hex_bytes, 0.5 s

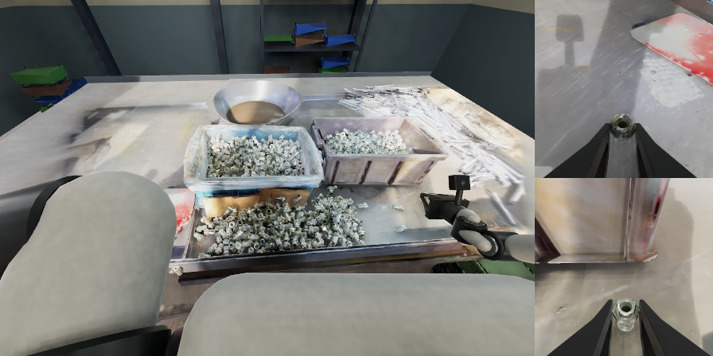R 530 527 427, 2 41 91, 100 0 -2, 21. L -488 522 329, 46 47 75, 86 -2 -51, 20. Base. Camera 565, 0 72 70, 100 0 0

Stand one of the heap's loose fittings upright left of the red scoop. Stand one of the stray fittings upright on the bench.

7A27FC82D800800800FFF7317E588083B815800FFF800800800
